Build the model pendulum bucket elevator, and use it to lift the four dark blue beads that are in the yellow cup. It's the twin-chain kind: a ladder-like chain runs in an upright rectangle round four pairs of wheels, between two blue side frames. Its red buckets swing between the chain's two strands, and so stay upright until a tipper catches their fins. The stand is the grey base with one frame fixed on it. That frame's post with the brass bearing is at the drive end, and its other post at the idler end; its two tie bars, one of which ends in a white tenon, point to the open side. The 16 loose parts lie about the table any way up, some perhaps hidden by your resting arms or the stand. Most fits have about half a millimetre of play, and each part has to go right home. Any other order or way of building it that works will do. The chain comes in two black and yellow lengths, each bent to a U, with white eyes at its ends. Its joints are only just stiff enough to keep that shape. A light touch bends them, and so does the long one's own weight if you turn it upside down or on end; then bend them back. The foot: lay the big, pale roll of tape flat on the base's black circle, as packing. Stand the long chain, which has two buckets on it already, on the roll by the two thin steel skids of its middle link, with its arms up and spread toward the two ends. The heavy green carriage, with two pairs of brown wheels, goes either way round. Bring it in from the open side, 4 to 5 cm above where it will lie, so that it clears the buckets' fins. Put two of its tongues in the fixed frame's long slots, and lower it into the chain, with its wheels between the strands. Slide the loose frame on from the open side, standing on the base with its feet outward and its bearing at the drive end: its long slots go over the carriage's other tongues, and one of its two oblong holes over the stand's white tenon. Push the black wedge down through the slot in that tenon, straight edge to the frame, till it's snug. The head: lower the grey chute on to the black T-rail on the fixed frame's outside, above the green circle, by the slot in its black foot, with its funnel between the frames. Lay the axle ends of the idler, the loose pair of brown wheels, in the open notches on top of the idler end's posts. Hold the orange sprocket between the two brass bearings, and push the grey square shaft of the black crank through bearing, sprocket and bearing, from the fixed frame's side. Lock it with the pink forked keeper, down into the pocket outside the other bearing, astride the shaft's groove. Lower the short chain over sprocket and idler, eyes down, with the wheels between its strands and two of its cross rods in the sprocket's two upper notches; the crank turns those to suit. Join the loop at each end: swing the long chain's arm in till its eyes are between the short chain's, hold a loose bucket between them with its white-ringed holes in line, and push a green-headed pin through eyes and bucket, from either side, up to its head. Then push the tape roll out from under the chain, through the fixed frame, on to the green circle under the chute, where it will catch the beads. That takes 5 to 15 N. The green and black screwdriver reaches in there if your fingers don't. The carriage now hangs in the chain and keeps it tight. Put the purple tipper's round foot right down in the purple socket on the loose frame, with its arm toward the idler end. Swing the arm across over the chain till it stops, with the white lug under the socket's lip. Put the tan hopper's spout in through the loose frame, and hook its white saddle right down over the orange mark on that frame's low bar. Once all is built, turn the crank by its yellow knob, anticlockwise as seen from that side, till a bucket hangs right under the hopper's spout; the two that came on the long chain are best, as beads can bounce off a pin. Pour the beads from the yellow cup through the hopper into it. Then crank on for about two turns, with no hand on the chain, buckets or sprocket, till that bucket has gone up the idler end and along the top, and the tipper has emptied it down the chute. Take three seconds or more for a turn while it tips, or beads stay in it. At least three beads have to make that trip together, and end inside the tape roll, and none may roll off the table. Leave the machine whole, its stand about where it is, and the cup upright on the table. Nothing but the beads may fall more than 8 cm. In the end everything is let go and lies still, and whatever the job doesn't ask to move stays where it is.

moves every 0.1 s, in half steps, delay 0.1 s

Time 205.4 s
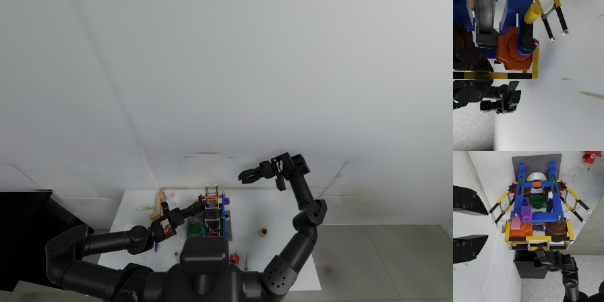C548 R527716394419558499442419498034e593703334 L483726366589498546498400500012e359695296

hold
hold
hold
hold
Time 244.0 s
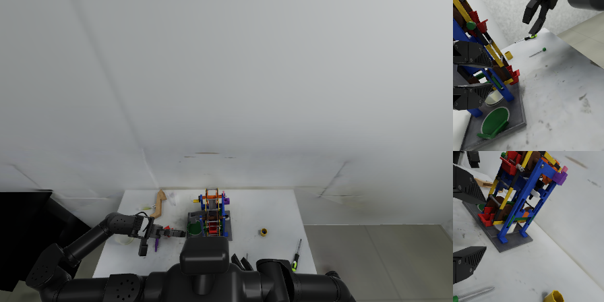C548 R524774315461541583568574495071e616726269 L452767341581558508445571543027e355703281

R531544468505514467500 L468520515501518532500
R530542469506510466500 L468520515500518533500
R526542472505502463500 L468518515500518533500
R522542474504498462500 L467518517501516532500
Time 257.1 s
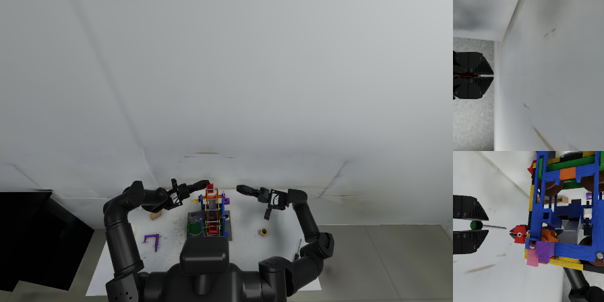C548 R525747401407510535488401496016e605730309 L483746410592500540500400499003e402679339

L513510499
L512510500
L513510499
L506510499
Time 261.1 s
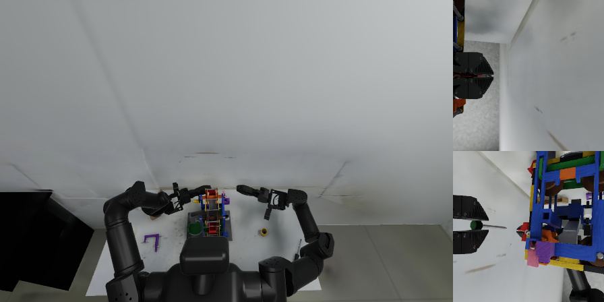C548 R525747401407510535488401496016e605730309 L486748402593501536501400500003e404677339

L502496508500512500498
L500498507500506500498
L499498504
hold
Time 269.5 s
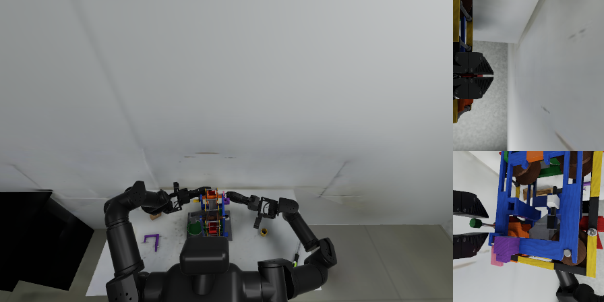C548 R510747389406505533493400495025e607733302 L487748399595500530501400500004e404677339

R506498520498478506500
R505492525499476504500
R503492521501484503500
R501486524501486503500
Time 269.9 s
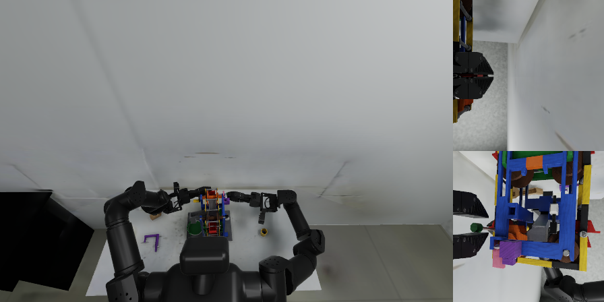C548 R511749389402502518497400496025e599735314 L487748399595500530501400500004e404677339

R501492517499480504500
R497486519499482504500
R497486515501492503500e486464536
R498490506e506478509
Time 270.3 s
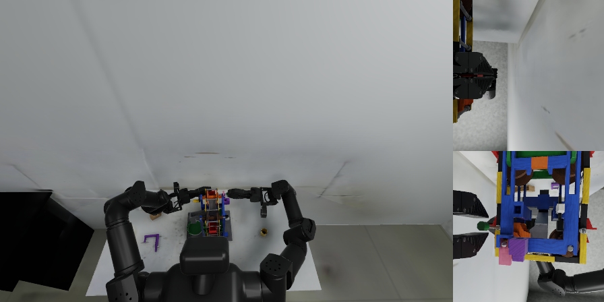C548 R510747393400499505501400497025e590730327 L487748399595500530501400500004e404677339

R503506499
hold
hold
R501496503
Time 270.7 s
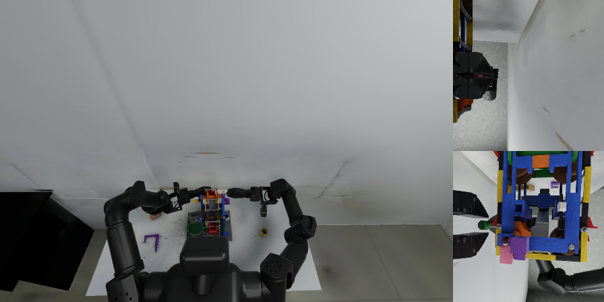C548 R511747393400499505500400497025e590727328 L487748399595500530501400500004e404677339

hold
hold
hold
hold
R500500500500500500474
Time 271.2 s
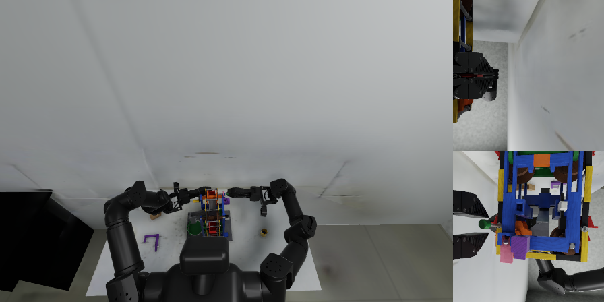C548 R511747393400499505500400496025e590727328 L487748399595500530501400500004e404677339

R500500500500500500474
R500500500500500500482
R500500500500500500485
R500500500500500500485
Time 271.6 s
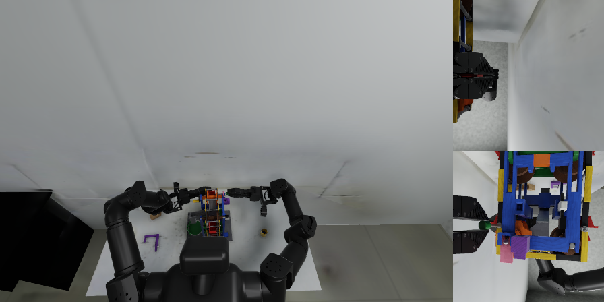C548 R511747393400499505500400496015e590727328 L487748399595500530501400500004e404677339

R500500500500500500485
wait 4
R498500499500502500490
R494502498
R494502498500504500490
R492502497e517494489
R492502497e516488494
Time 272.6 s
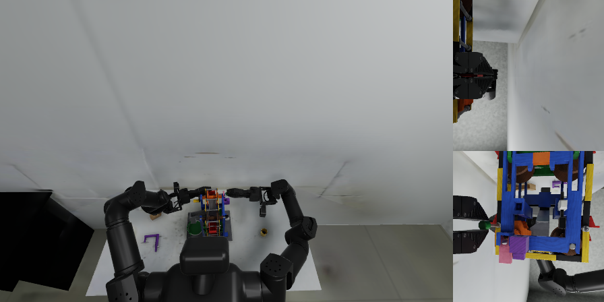C548 R509747393400499506501400496015e591728327 L487748399595500530501400500004e404677339

R489502498
R488502497
R487502498
R487502498
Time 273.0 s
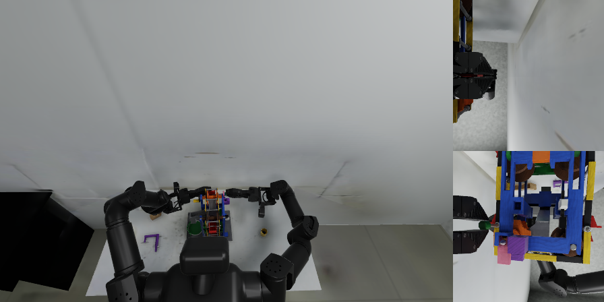C548 R508747393400499507500400496015e593727326 L487748399595500530501400500004e404677339

R485502497
R485502497e507490500
R485502497e506488502
R487502498
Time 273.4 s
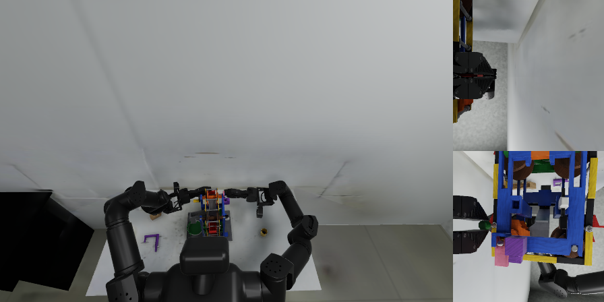C548 R505747392400499507501400496015e593727326 L487748399595500530501400500004e404677339

R487502498
R487502498
R487502498
R486502500
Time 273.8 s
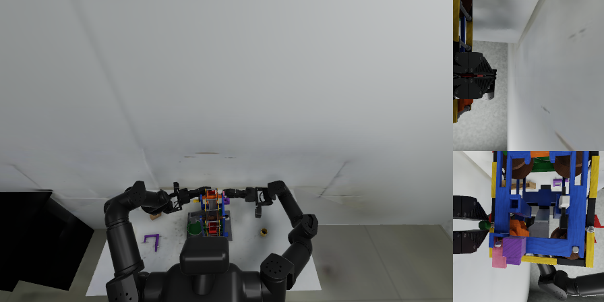C548 R503747392400500507500400496015e593726326 L487748399595500530501400500004e404677339

R484502499
R500500500
R500500500
hold
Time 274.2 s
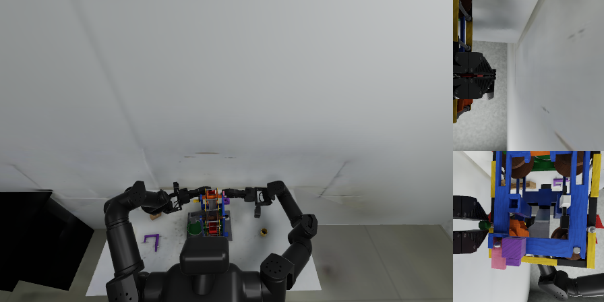C548 R503747392400499507500400496015e593726326 L487748399595500530501400500004e404677339

hold
hold
R497500501 L502500501
R496500499 L501500503
R494500498
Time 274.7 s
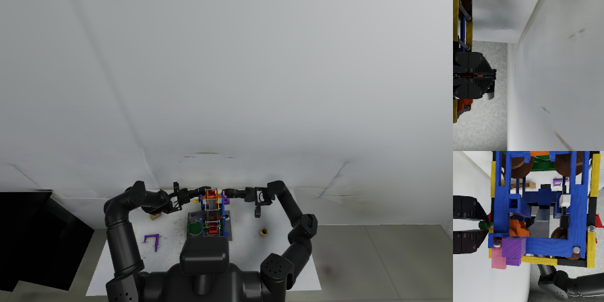C548 R503747392400500507500400496015e593726327 L487748399595500530501400500004e404677339

R492500497
R491500496
R489500495
R486500496
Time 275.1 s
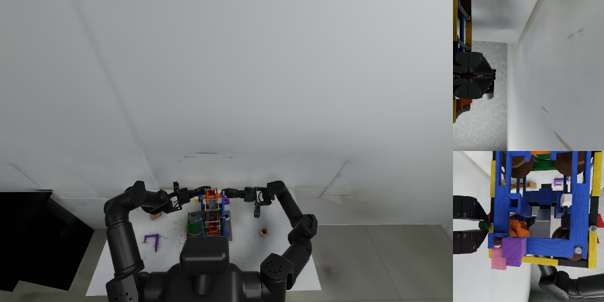C548 R502747393400500507500400496015e593726326 L486748400595501530501400500003e404677339

R486500496
R486500496e504494501
R486500496e504494501
R488500497
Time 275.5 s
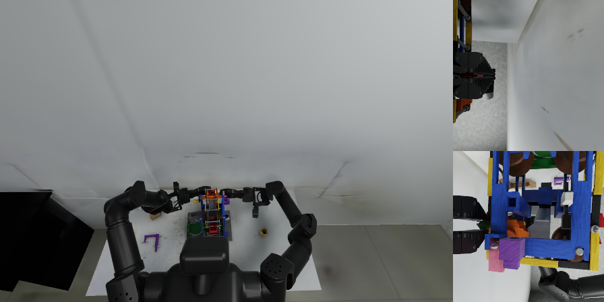C548 R500747392400499507500400496015e593726327 L486748400595500530501400500004e404678339

R488500497
R486500496
R485500497
R488500497
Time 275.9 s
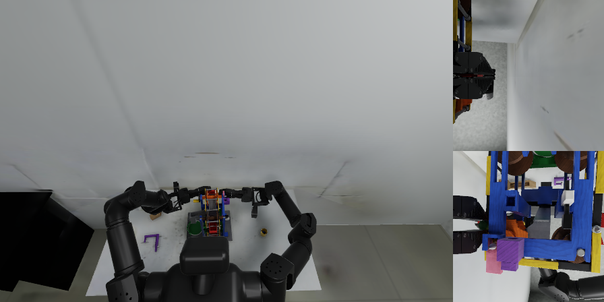C548 R498747392400500507500400496015e593726327 L486748400595500530501400500004e404678339

R500500500 L500500500
hold
hold
hold
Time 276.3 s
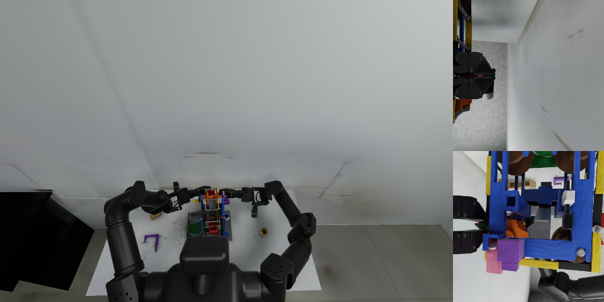C548 R498747392400500507500400496015e592726327 L486748400595500530500400500004e404678339

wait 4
R496500499
R493500500
R491500499
R487500498
R500500500
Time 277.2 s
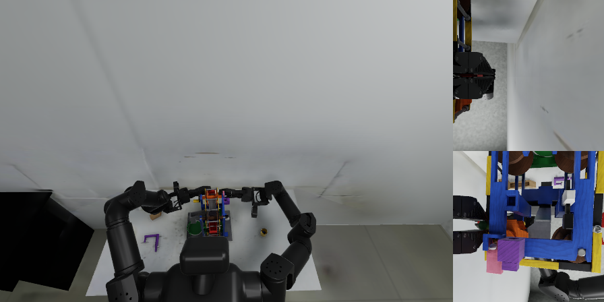C548 R498747393400500507500400496015e592726327 L486748400595500530501400500004e404678339

R500500500
hold
hold
hold
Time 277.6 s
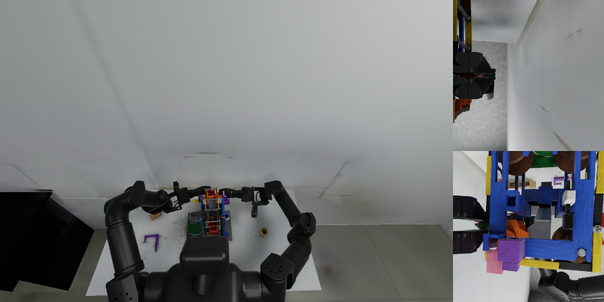C548 R498747393400500507500400496015e592726327 L486748400595501530501400500003e404678339

L501500498500500500514
L501500498500500500512
L500500500500500500510
L498500503
L495500504
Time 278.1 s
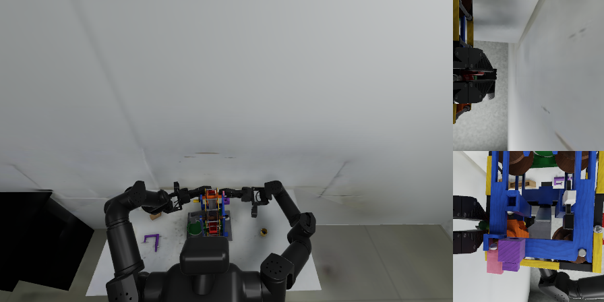C548 R498747393400500507500400496015e592726327 L487748399595500530500400500014e404678339

L495500504
L496500502
L479500498
L464500493
L462500492
L471498493
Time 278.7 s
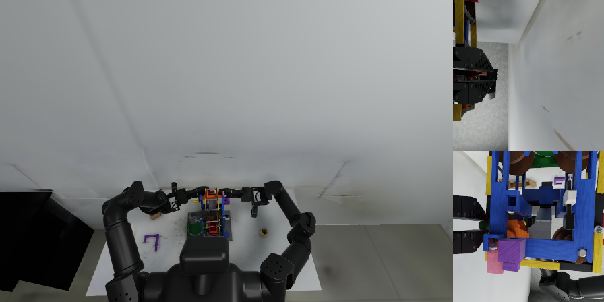C548 R498747393400500507500400496015e592726327 L483748398595500530501400500014e402677338

R498500499 L476498493
L479498496
R498500499 L482500498
R498500496 L484498499e503492499
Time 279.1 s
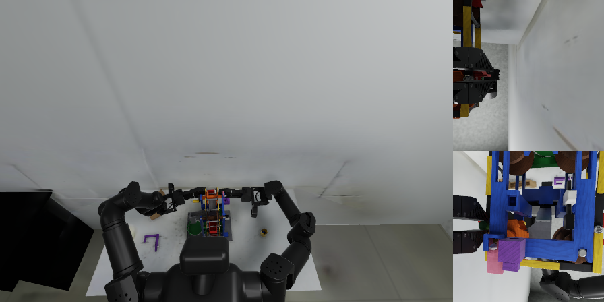C548 R498747393400500507500400496015e592726327 L479748397595501530501400500014e400677337

L484498499e506492499
R498500496 L485500497
R498500496 L489500498
R498500496 L493498500
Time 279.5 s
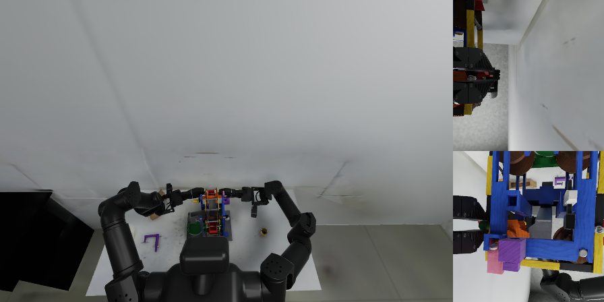C548 R498747393400500508500400496015e592726327 L477748396595500530501400500014e400676337

R498500496 L496498502
R496500495 L496498502
R496500495 L496498502
R496500495 L496498502
R496500495
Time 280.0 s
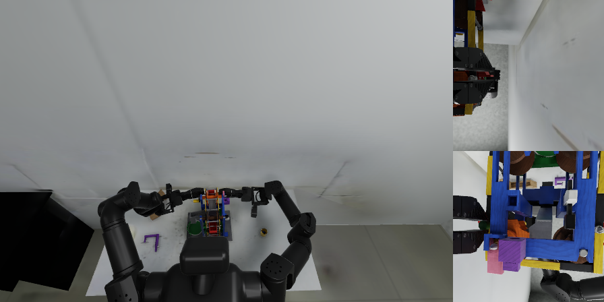C548 R498747393400500508500400496015e592726327 L476748396595501530501400500014e400676337

R496500495
R496500495
R496500495
R496500495
R496500495
R496500495
R497500498500500500514
R497500501500502500512
R498500499500500500510
R504500501
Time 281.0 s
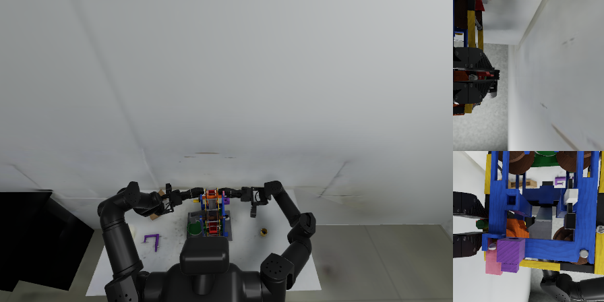C548 R497747393400500508500400496024e592726327 L476748396595501530501400500014e400676337

R506498502
R505498503
R505500503
hold
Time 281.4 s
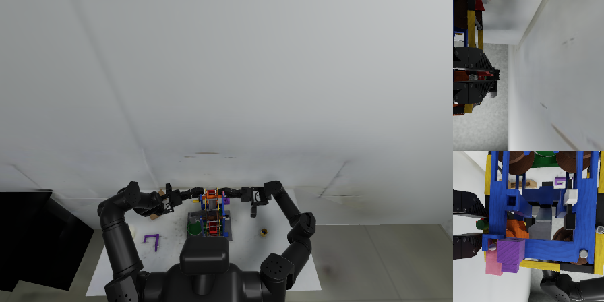C548 R497747393400500508500400496025e592726327 L476748396595501530501400500014e400676337

hold
hold
R527500499 L489504498490488493523
R551498495 L481508497483476486523
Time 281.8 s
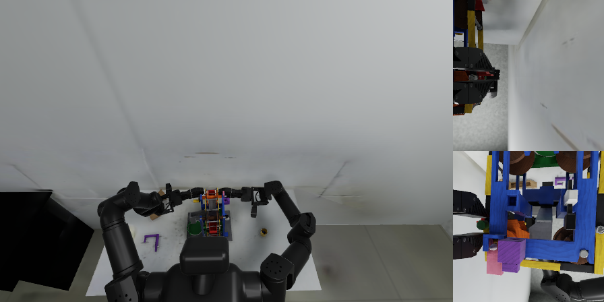C548 R497747393400500508500400496025e592726327 L476748396595501530501400500014e400676337

R566498498497504498500 L477514492478472486518
R564498497494506498500 L478514493477474485507
R566498491482512498500 L478512493477474485500e455516478
R566498483472518499500 L477512492478472483500e448520473
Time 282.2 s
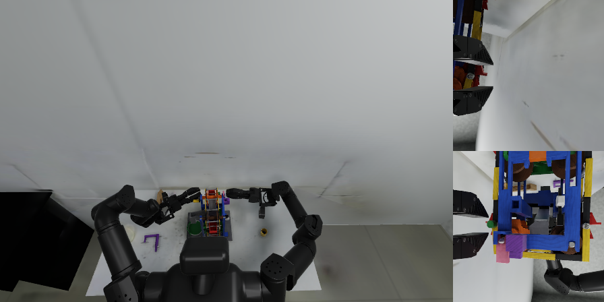C548 R510746392401501511499400500025e598723323 L470749397587496550487402514037e393677334

R560504477466518497500 L479510491478472483500
R551508476464518496500 L483512489478474483500
R548506474466518494500 L482512491478474483500e455526473
R546506473466518494500 L481510492478474483500e448532466
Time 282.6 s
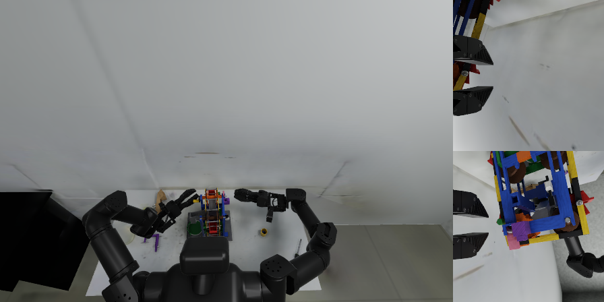C548 R521744390403505522500402520025e608720313 L465751396575495565474406524037e386679330

R545504472466520497500 L479510491478474483500
R545504472466520497500 L484508492478474483500
R545504472464518496500 L482510491478474483500
R545502475464518496500 L482510491480474482500e468532476
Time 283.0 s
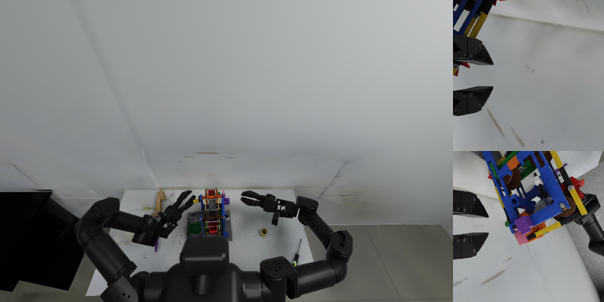C548 R530744386407514534502409542025e617710299 L460753396560499580458415531037e379684325

R546502473464520496500 L481512490482474481500e468540476
R546502473466520497500 L481514490478474479500
R544500474466518497500 L481512492482476476500
R544500474466518497500 L481510492485478476500
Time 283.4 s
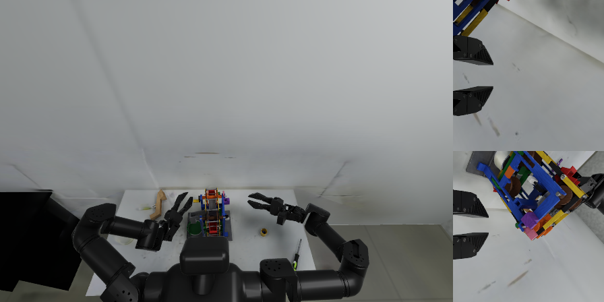C548 R540743382413525542508422562025e622699286 L454756394543504590440426532037e374690321

R543502471468522498500 L478514490483478475500
R545508468469524499500 L477512492484476473500
R542520458473528504500 L478514493484476473500
R540528454477530506500 L479514491484478473500
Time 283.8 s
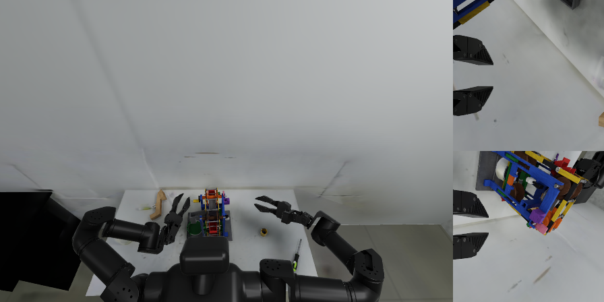C548 R551743376421536550521439577025e622687272 L448758393526508596421444526037e372695320

R537538448480532508500 L477514492484476473500
R535542447486536510500 L477514492484476473500
R533546443486536510500 L478514493486478474500
R531546442485534512500 L478514493486476474500
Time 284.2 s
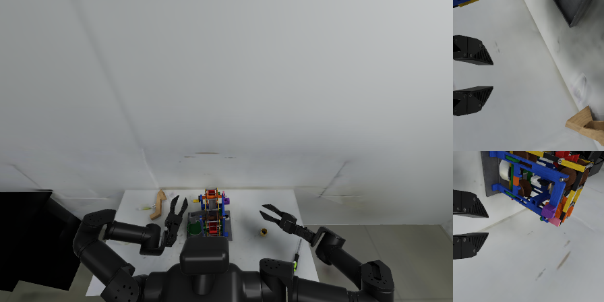C548 R559749368433537564543449575025e619677262 L442761392511516598409463516037e370699318

R533546443486536510500e486480460 L477514492483476475500
R533546443486536510500e486484462 L478512493484478473500e488520485
R531540446487536513500 L477510495486476474500e489522483
R532540447487536513500 L477514492484476473500
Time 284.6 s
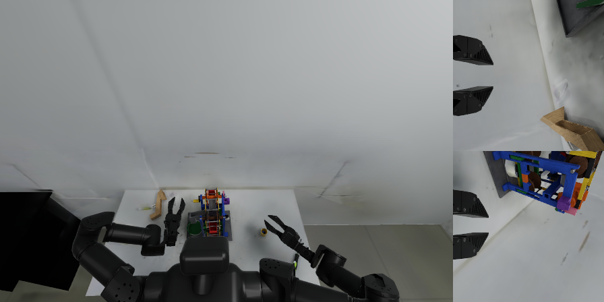C548 R565756359446538575562458566025e617673255 L437763391499524597402479504037e369701317

R532542444487536513500 L478512493484476473500
R532542444488536511500 L477512492486476474500
R530542443488534511500 L478510493486476474500
R530542443487534513500 L478514493486476474500
